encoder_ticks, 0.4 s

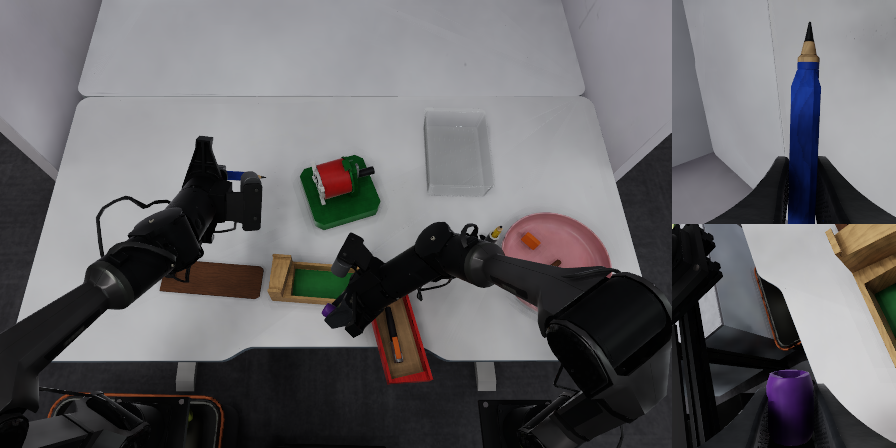R joints 35 103 -47 66 49 -75, 175 -1 110, -26 69 -68, 77 -28 -57, 23. L joints -26 82 -49 57 25 22, 374 188 222, 77 -2 -63, -63 11 -77, 13. Camera -4 -4 876, 41 0 -91, 0 -100 0
2446,3223,1508,2796,2608,1190,23,1747,2986,1494,2701,2331,2301,13

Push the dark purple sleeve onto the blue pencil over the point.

2433,3222,1533,2849,2653,1128,16,1653,2931,1603,2784,2290,2261,0
